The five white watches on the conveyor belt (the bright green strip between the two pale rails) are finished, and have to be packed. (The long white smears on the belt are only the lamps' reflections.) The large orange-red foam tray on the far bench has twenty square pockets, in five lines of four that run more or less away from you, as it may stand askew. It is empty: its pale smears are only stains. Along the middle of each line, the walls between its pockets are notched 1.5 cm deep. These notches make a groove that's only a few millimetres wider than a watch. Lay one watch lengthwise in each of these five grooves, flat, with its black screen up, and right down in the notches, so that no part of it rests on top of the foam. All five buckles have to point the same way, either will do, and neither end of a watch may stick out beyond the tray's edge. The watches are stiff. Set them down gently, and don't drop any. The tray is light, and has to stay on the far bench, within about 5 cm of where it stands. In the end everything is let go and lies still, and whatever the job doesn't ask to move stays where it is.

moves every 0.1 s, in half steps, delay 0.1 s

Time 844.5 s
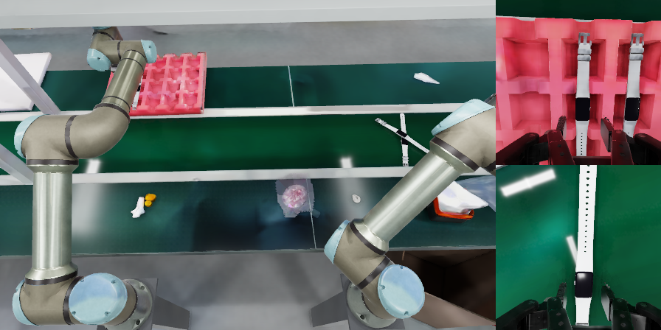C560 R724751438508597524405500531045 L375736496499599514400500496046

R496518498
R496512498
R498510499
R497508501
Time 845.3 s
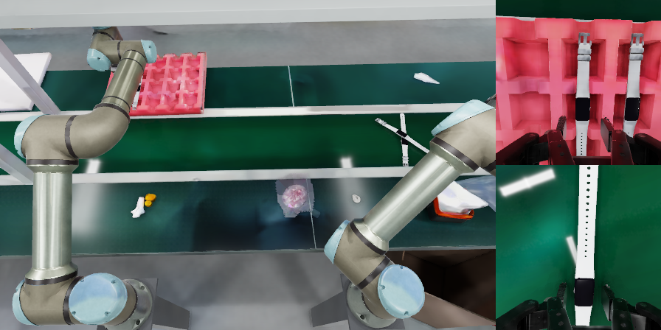C560 R724754438508597524405500531038 L375736496499599514400500496046

R498502499499500502470
R498502499500500500478
R500500500500500500478
R500500500500500500478
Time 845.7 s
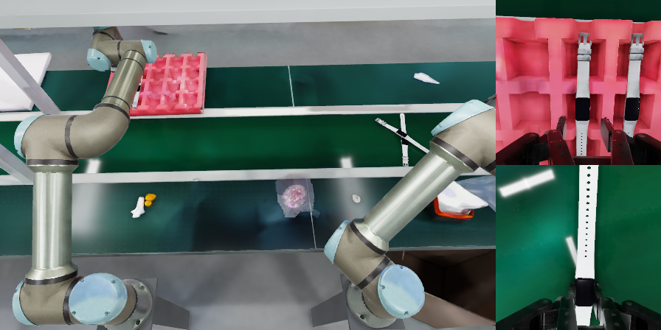C560 R724754438508597524405500531023 L375736496499599514400500496046

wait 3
R500488500
R500478500
R500468500
R502460501
R502462501
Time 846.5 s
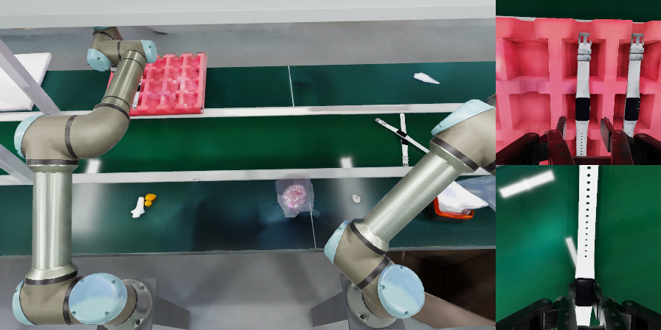C560 R723752438507597524405500531023 L375736496499599514400500496046

R502462501
R502462501
R502460501
R502472501
